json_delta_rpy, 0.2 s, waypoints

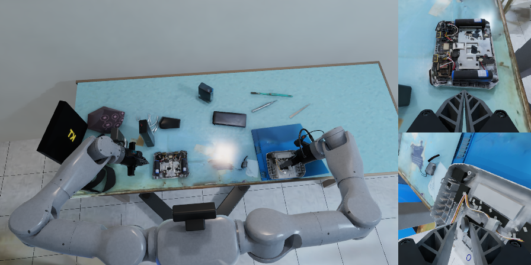R 283 -401 48, -10 60 -79, 39 -71 -59, 15. L 335 200 56, -1 -56 -83, -100 2 0, 0. Camera -14 -10 1219, 38 -3 -93, -8 -100 -1

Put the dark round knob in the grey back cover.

{"right": {"position": {"x": 2.6, "y": -8.4, "z": 13.9}, "rotation": {"roll": -0.2, "pitch": -0.3, "yaw": -0.3}, "grip": 0.25}, "left": {"rotation": {"roll": 0.0, "pitch": 0.1, "yaw": 0.0}}}
